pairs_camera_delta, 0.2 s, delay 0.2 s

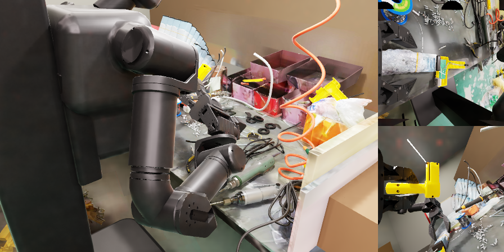R -9 -135 1048, -40 -61 68, -59 74 32, 30. L -176 -38 1295, 22 97 -13, -93 17 -32, 80. Camera 602, 0 -88 -47

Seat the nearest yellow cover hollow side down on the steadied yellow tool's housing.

R: position x=+0 y=+0 z=+0 rotation rx=+0.1 ry=+0.0 rz=+0.1 grip=-30 | L: position x=+3 y=+2 z=+4 rotation rx=+0.1 ry=+1.3 rz=+0.4 grip=-1
